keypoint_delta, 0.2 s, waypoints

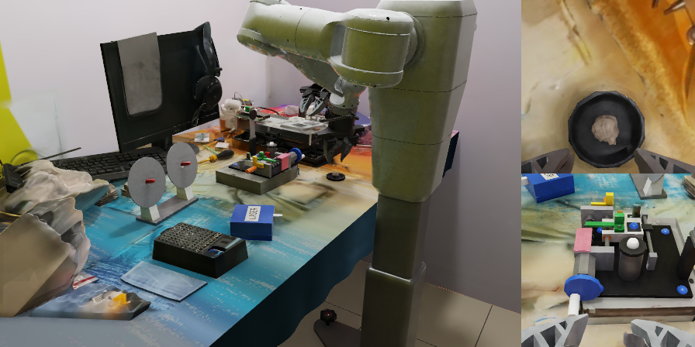R 147 353 1422, -52 56 -64, -77 1 63, 26. L 222 459 1285, -2 98 22, 94 -5 34, 32. Camera 522, 0 36 93, 100 1 0

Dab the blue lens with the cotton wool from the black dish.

R500501500503499497496499503 L500514503505499502496500499
